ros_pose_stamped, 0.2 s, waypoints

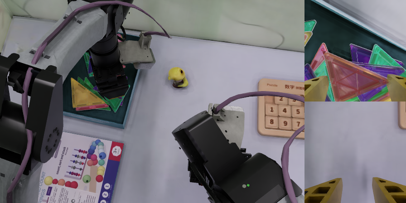R 218 -97 137, 42 -1 -91, 1 -100 1, 33. L 398 130 29, -10 -3 -99, -92 -39 10, 65. Camera 56 -2 817, 35 4 -94, 11 -99 0
right_pose: {position: {x: 0.2183, y: -0.0966, z: 0.1367}, orientation: {x: 0.977, y: 0.004, z: 0.213, w: 0.004}}
right_gripper: {position: 0.0334}
left_pose: {position: {x: 0.3981, y: 0.1301, z: 0.0292}, orientation: {x: 0.832, y: -0.552, z: -0.032, w: 0.041}}
left_gripper: {position: 0.0655}

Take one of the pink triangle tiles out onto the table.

right_pose: {position: {x: 0.2182, y: -0.0965, z: 0.1367}, orientation: {x: 0.977, y: 0.004, z: 0.213, w: 0.004}}
right_gripper: {position: 0.0339}
left_pose: {position: {x: 0.3977, y: 0.1311, z: 0.0333}, orientation: {x: 0.832, y: -0.552, z: -0.035, w: 0.041}}
left_gripper: {position: 0.0646}
